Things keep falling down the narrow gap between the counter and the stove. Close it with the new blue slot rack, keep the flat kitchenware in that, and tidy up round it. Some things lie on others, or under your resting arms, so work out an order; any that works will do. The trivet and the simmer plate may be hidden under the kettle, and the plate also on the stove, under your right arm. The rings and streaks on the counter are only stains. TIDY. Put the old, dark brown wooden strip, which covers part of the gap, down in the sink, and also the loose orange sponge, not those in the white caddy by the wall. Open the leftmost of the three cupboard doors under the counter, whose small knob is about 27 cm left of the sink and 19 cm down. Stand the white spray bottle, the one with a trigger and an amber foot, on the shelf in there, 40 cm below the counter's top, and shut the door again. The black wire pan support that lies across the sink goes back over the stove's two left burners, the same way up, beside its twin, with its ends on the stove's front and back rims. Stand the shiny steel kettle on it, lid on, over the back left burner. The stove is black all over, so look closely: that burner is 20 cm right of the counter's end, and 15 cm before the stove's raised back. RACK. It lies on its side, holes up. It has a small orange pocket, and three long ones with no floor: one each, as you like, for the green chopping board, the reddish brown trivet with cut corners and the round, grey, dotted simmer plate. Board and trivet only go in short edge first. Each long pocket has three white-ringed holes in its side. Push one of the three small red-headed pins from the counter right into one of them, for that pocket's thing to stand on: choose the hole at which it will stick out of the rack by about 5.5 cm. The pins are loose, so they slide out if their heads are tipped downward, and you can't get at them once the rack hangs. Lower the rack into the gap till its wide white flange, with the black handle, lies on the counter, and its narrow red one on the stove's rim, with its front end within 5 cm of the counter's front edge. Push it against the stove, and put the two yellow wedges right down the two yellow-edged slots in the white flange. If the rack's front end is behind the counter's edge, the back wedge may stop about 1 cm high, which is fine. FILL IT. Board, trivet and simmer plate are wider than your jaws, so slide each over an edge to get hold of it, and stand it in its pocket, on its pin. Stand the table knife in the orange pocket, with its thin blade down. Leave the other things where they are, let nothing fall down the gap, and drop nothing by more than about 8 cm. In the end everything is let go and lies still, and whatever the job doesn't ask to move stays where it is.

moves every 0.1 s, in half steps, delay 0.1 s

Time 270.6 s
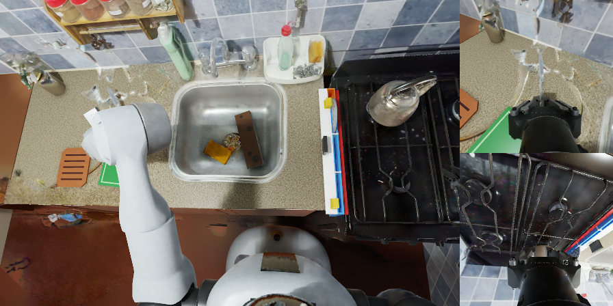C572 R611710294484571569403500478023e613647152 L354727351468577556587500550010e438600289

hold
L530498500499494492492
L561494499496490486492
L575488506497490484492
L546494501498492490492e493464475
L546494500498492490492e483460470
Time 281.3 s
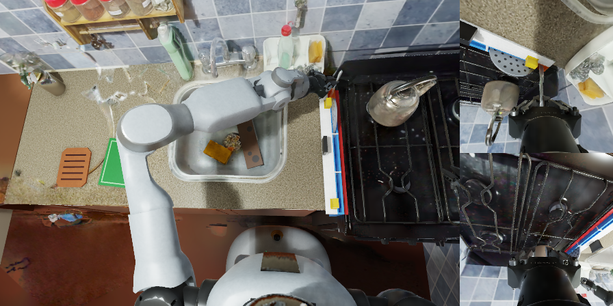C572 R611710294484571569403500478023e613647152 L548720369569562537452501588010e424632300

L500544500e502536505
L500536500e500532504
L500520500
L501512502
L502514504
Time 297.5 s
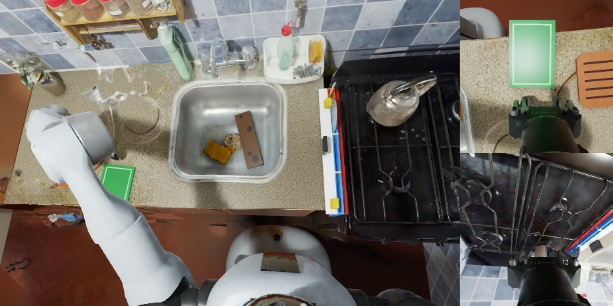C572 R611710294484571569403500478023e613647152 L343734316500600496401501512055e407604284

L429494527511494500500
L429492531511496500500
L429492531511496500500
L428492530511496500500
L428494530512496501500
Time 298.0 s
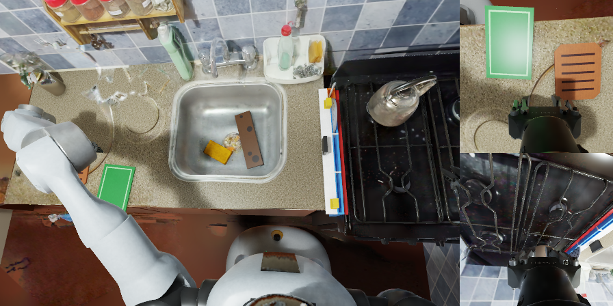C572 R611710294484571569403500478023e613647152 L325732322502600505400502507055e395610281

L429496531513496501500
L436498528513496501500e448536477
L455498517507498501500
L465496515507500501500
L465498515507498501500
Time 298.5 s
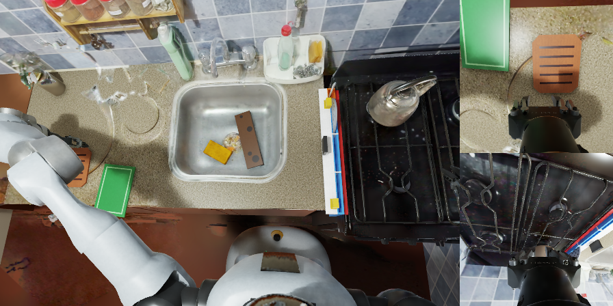C572 R611710294484571569403500478023e613647152 L312732328501599514400501505055e384618277

L466502508506498499500
L474500509504498500500
L475498509505498502500
L482500508
L485502505
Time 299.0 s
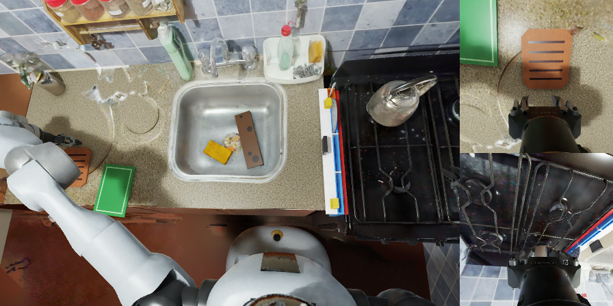C572 R611710294484571569403500478023e613647152 L305732330501598518400500503055e380623274

L486502504504500498500
L485500505
L484502503503498501500
L491500504
hold
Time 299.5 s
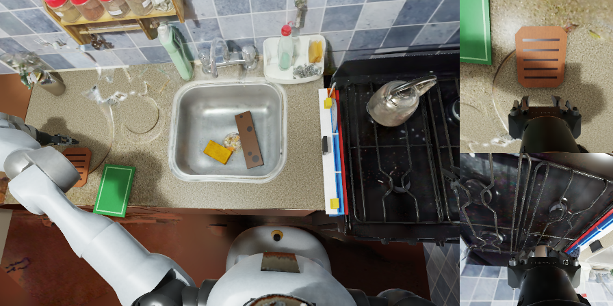C572 R611710294484571569403500478023e613647152 L303732331501598520400500503055e378626273

hold
hold
L499516498
L499530498
L501532497
L500524500
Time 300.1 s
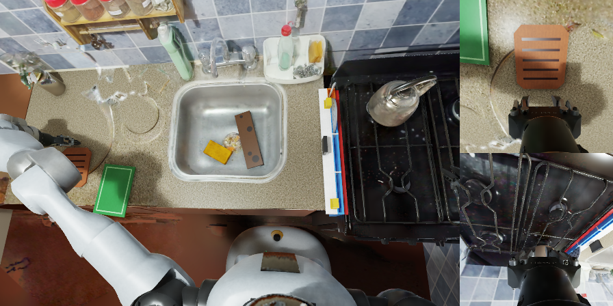C572 R611710294484571569403500478023e613647152 L302736331501598520400500502055e377628274

L501518502
L500516500
L500514500
L498514501
L498516501
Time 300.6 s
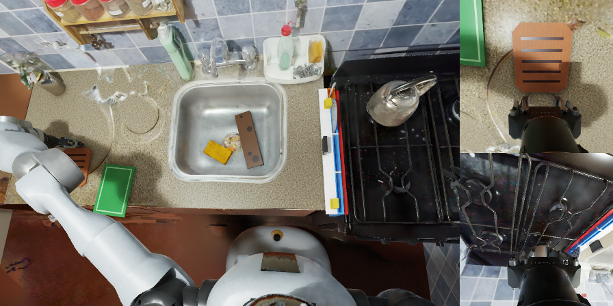C572 R611710294484571569403500478023e613647152 L303740331501598520400500502055e377630274

L497514499
L500506500
L500500500
L500500500
hold
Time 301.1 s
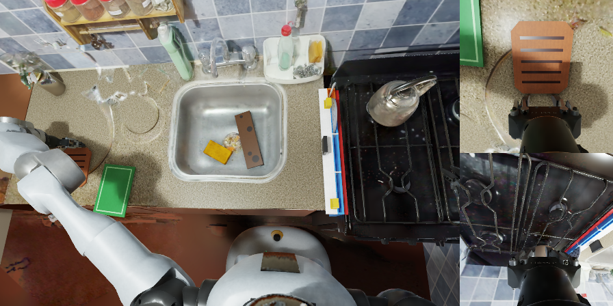C572 R611710294484571569403500478023e613647152 L303741331500598521400500502055e377631274

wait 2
L499500498
L501498497
L499498483
L498498470
L500500465
L501502462
L501502462
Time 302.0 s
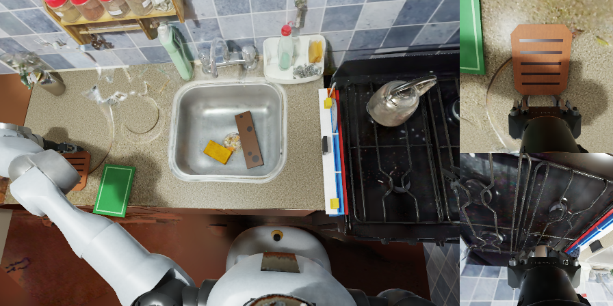C572 R611710294484571569403500478023e613647152 L302740325500598521400500503055e377627272

L502502464
L502502464
L502500464
L502500464
L502500464
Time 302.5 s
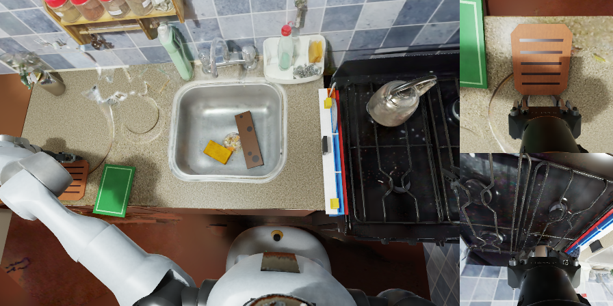C572 R611710294484571569403500478023e613647152 L302741316500598521400500503055e376622270

L501500462
L501500462
L500502465
L500502470
L500500476
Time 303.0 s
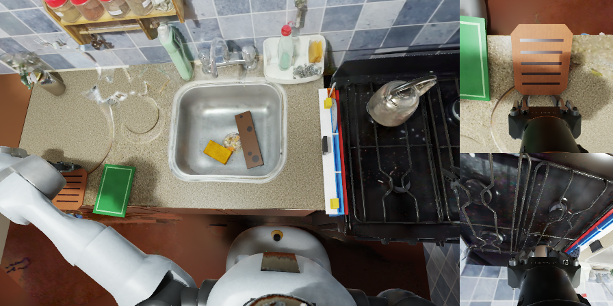C572 R611710294484571569403500478023e613647152 L302741307501598521400500503055e376618268

L501500482
L501500487
L499488498
L499474507
L500478509
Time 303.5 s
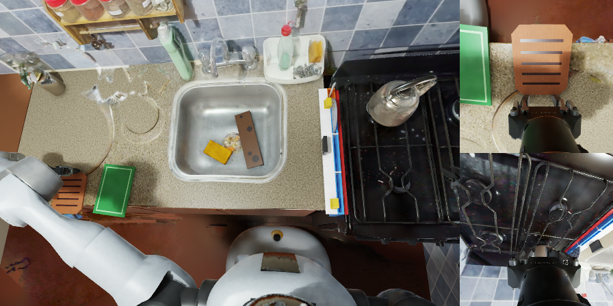C572 R611710294484571569403500478023e613647152 L302738306501598521400500502055e376616267

L500490504
hold
hold
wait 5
L490486502508494494500
L480472504516490486500
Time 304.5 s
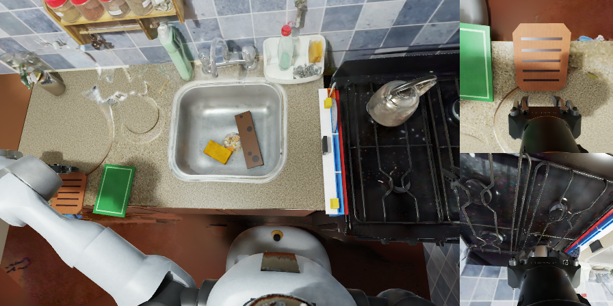C572 R611710294484571569403500478023e613647152 L302736307502597523400502501055e375617265

L468476501521486482495
L464484507524484481495
L465488505529482481493
L467488504529482481495
L471490499528484479493
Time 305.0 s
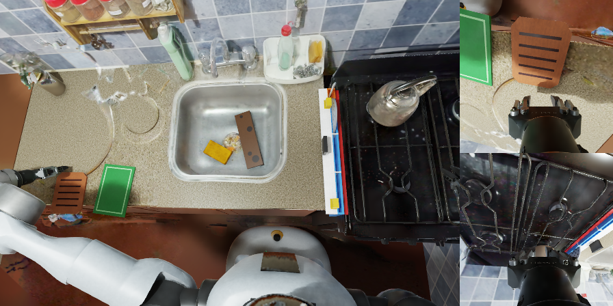C572 R611710294484571569403500478023e613647152 L295733306515588544403522489049e364624251

L470490496527484482495
L471492489527482482493
L477492486527480482495
L480496478526480480493
L485496476526482480495e479548433
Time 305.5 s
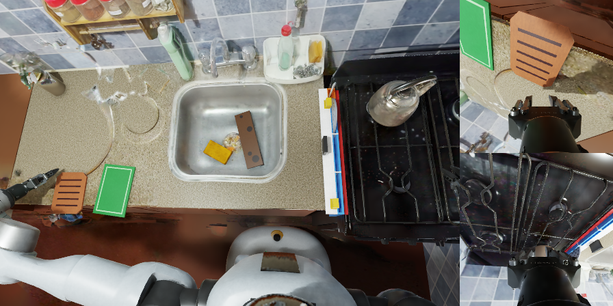C572 R611710294484571569403500478023e613647152 L290732303521572567412543481040e355636236

L484496470526480480493
L489492470526480480495
L491494460523480479493
L494496452523480477495
L496498447521480478493
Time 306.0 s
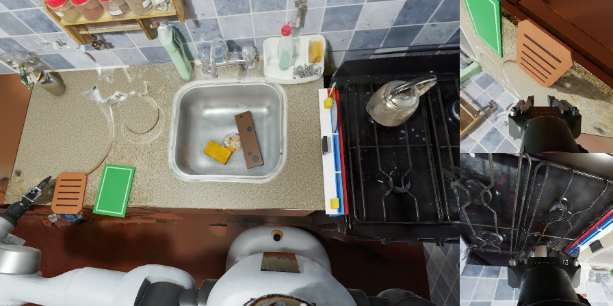C572 R611710294484571569403500478023e613647152 L287729294518547586428566479030e352646223

L501498443521480478495
L504500439520482476494
L506504458510488487500
L503488457514486487500
L512484449520482480500
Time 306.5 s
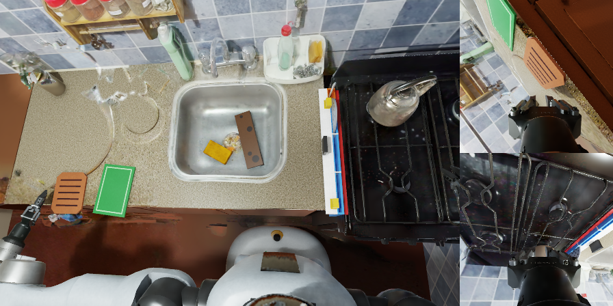C572 R611710294484571569403500478023e613647152 L288728284513534593440577481024e352649215

L515486426523476472500e503482411
L521488428521474473500
L527492442519476474500
L536504447519478474500e514492417
L535512450519478474500e520502406
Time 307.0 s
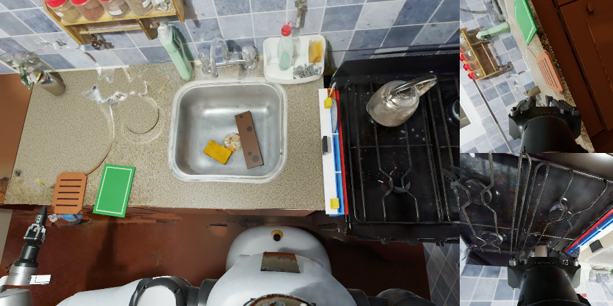C572 R611710294484571569403500478023e613647152 L293727267498516599463592485024e354646198

L539518463519476474500
L543524474518476472500
L546532484516478476500e528520424
L540534491513480479500e533528420
L529518496512484484500
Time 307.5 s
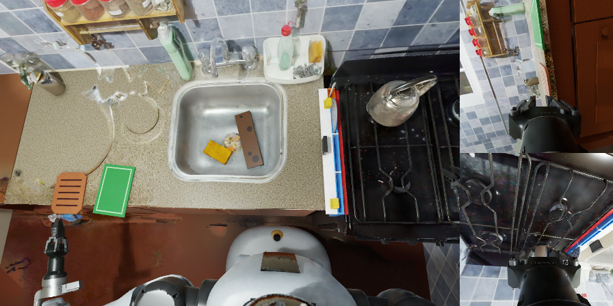C572 R611710294484571569403500478023e613647152 L303734260480504598486599493024e359649180

L525514502510488487500
L518516501507490490500e528524450
L517516499505492491500e531528447
L508506499506492493500
L511504504505494496500
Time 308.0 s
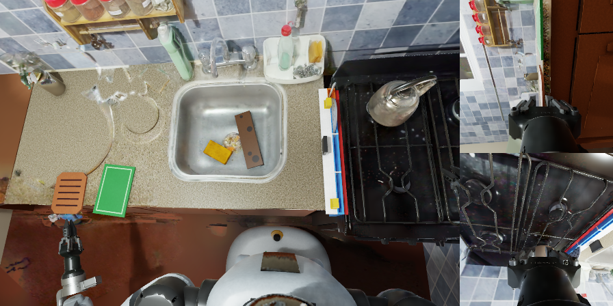C572 R611710294484571569403500478023e613647152 L308738260473501596496600498024e365655169

L509506500503494497500e519516474
L510510498502494495500e522518471
L506506499504492494500
L505502502503496497500
hold
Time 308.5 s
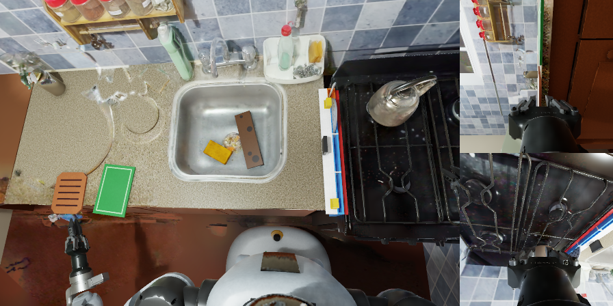C572 R611710294484571569403500478023e613647152 L310740261468500595500600500024e368657165

L498500496
L498500496
L498500496
L497500497
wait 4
L494500520
L485500541
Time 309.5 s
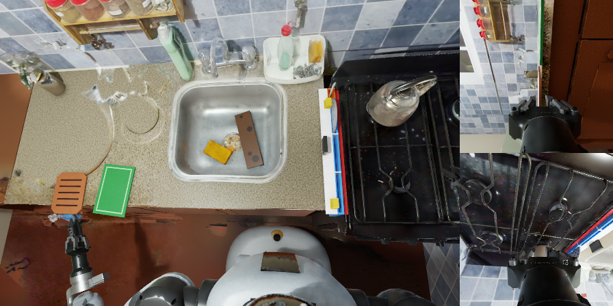C572 R611710294484571569403500478023e613647152 L310740261468500595500600500024e368658166

L484496548
L486496539
L490498526
L491498524
L493500514501500502477
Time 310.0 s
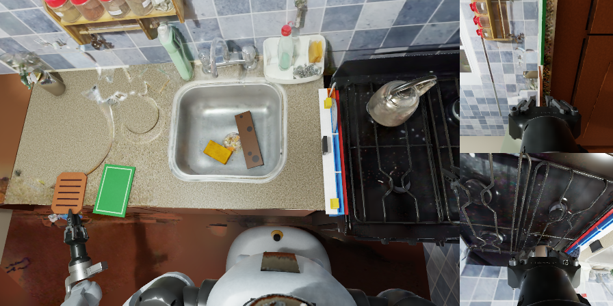C572 R611710294484571569403500478023e613647152 L307740270468500595500600500024e366660169

L496500506501500502477
L500500500500500500486
L500498500500500500494
L499498503500500500494
L499498503500500500494
L498482501
L500464500
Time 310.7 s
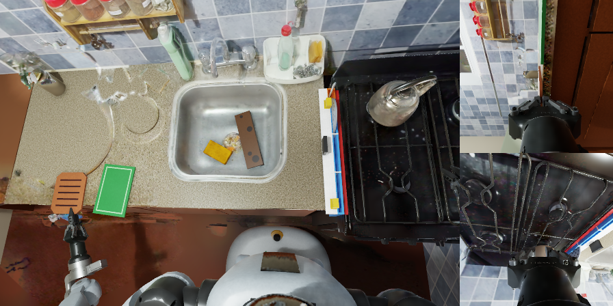C572 R611710294484571569403500478023e613647152 L306739271468500595499600500007e366659169

L501458502
L503458503
L503474501e510486483
L502492499e511502484
hold
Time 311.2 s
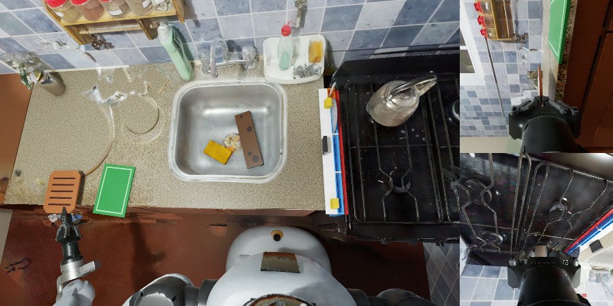C572 R611710294484571569403500478023e613647152 L306731271468500595499600500007e366653167

hold
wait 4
R469504505498498505500 L530496500503504497494
R440508507496496511500 L559494500505510496494
R420510511495492513500 L571494497507512495494
R447506508497494508500 L545496498505506496494e516506478
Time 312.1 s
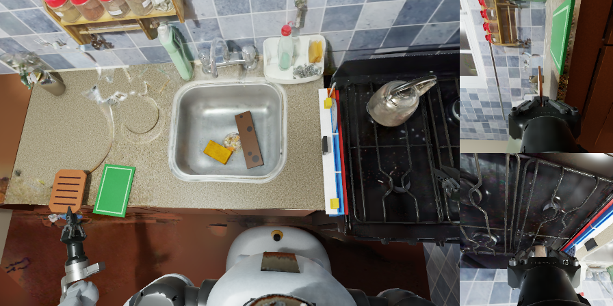C572 R602711295479572567403493476023e615648154 L316730271473497596502600504007e368653164

R449506507497496508500 L545496498505508496494e519506474
R435508507497496512500 L560488502507512495494
R418508508495492513500 L569488503507512495494
R448506505497494508500 L546494500505508496494
R446504506497494508500 L546494500505508496494e517508479
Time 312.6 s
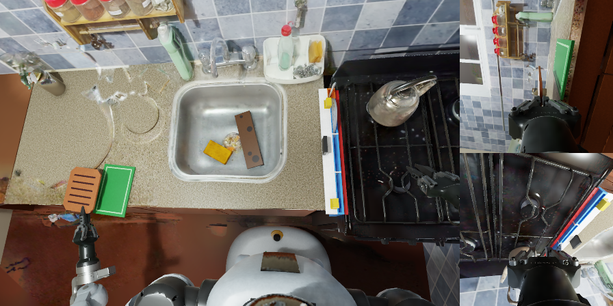C572 R588713296470571563405484473023e619649159 L329728271481494598506600508007e371653160

R435506507494496511500 L559490500505512496494e524510474
R420506507495492513500e526492539 L567486503506512493494
R447504504497494508500e518490527 L542490506505508496494
R448504501494494507500 L546494501505510496494
R434502503492494512500 L560492502507512495494e520514480
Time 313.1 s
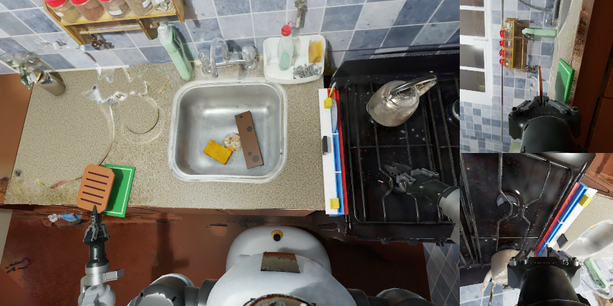C572 R574714298462571559408474471023e624649166 L343726272491490599510599511007e375654156

R421502504492492512500 L570490504507512495494e524518476
R449502503494494507500 L543492503505508496494
R446500502495492509500 L545492504505508496494
R435500502492494512500 L558492503505512496494
R425500503492492512500 L570492504507514495494e518516486
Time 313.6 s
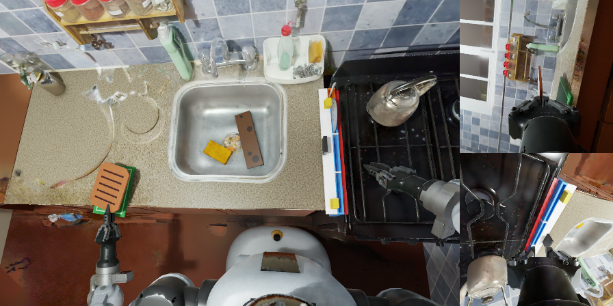C572 R558715299452570552412463469023e629649177 L358724273501486599515598514007e378656153

R448498501494494507500 L545494502505508496494e521518482
R447496499492494508500 L543494503505508496494
R435494500491492510500 L562492506505512496494
R424492501491490510500 L570492506506514493494
R450496500494494507500 L545494504505508496494e515516489
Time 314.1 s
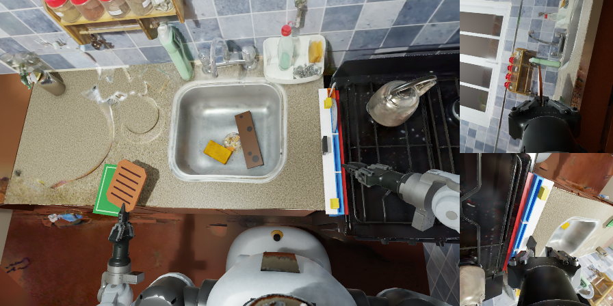C572 R542714299443569544418452468023e634649190 L373722274510481598521596516007e380659151

R450494500492492508500 L545496504505508496494e519520487
R436490500487492510500 L559492505507510495494
R429488503487490510500 L570490506506514493494
R453492503493492505500 L543494503505508496494
R455490502493492505500 L545494504505510496494e511516495
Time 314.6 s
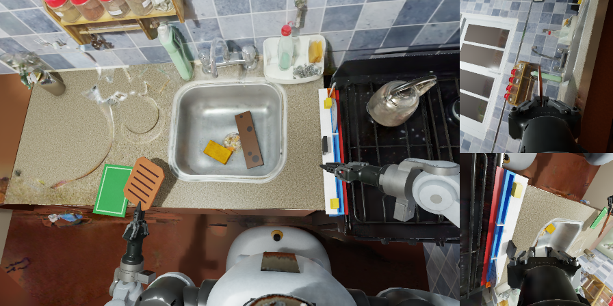C572 R528712298435568533424444467023e636648207 L386721275518477596526595518007e383663150

R440484502489492509500 L561492504505512496494e513518494
R429482503487490510500 L568492505504512494494
R456490504492494506500 L545494504503508497494
R456488504492494506500e493480560 L545494504505510496494
R442484502487492510500e488474577 L559494505505512496494
